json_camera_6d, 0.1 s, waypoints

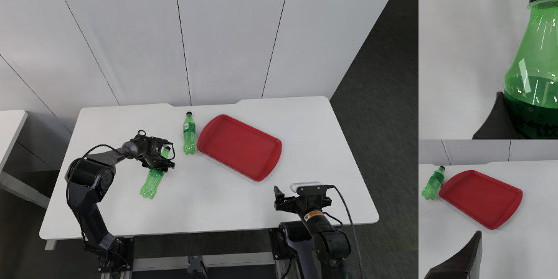R 268 158 747, -9 -39 92, 100 -7 7, 99. L -218 124 1015, 3 48 87, 97 20 -15, 60. Camera 987, -2 -55 -84
{"right": {"position": [0.268, 0.158, 0.747], "rotation": [-0.037, -0.917, -0.397, 0.995, -0.069, 0.066], "gripper": 0.099}, "left": {"position": [-0.218, 0.124, 1.015], "rotation": [0.248, -0.851, 0.463, 0.968, 0.201, -0.149], "gripper": 0.060}}

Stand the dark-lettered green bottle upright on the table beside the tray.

{"right": {"position": [0.268, 0.158, 0.746], "rotation": [-0.037, -0.917, -0.398, 0.995, -0.069, 0.066], "gripper": 0.099}, "left": {"position": [-0.218, 0.125, 1.011], "rotation": [0.250, -0.848, 0.467, 0.968, 0.203, -0.150], "gripper": 0.020}}
